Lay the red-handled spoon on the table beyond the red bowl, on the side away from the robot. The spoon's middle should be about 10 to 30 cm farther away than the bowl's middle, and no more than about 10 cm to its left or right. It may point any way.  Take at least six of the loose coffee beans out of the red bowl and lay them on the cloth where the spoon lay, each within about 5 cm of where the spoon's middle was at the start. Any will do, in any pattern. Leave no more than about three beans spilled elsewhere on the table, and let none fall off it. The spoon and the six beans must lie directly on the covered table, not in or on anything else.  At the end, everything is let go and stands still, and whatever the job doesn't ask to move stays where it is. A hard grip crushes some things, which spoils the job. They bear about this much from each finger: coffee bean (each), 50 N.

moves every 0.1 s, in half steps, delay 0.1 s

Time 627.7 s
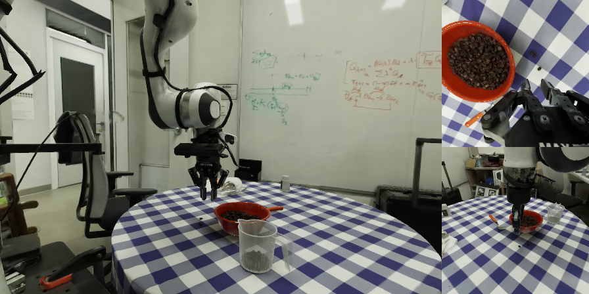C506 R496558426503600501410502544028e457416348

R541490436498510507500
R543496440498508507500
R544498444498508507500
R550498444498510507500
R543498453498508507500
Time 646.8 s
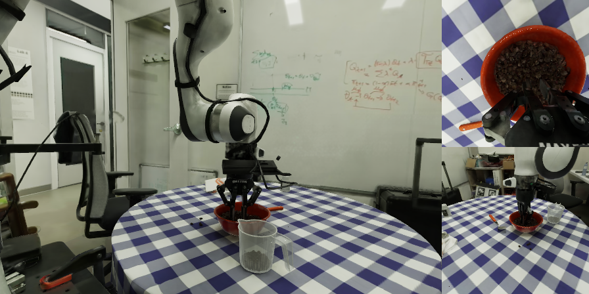C506 R514570414498600500400498495024e470423344

R507516499
R506512497
R504512496
R504510496
R504510496
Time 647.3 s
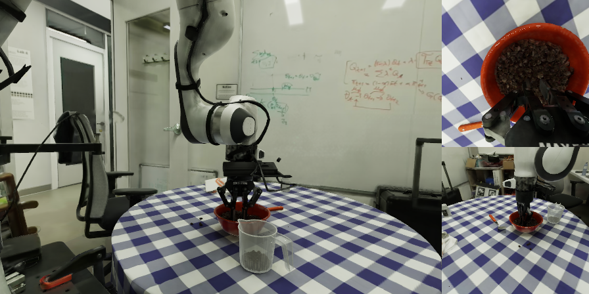C506 R515571414499600501400499495024e471424345

R503510497
R500508497
R501502501
hold
hold
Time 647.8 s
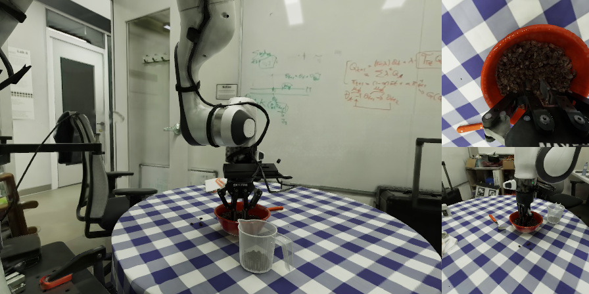C506 R515572413500600500400500493024e471424345

hold
hold
hold
hold
hold
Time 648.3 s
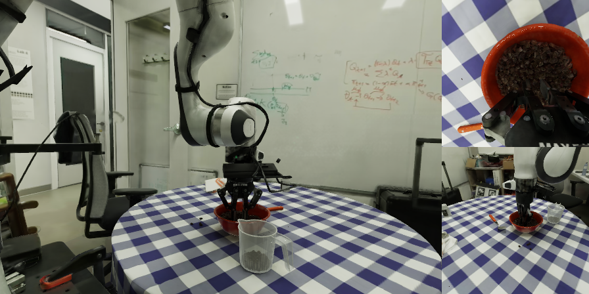C506 R515572414500600500400500494024e471424346

hold
R500500500501500501476
R500500500501500501476
R499502499501500501479
R500502497500500500489
R500502497500500500494
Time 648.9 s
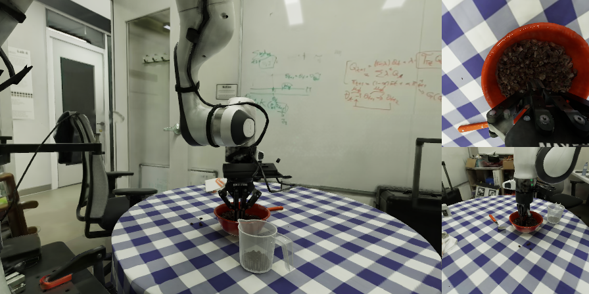C506 R516572414500600500400500494007e470424345

R500502497500500500494
R500500497500500500494
R500502497
R500502497
R500500497
R500500497
R499490496
R497476497
R497456497
R497434497
R497434497
R495440494
R488452492
R482462489497498506494
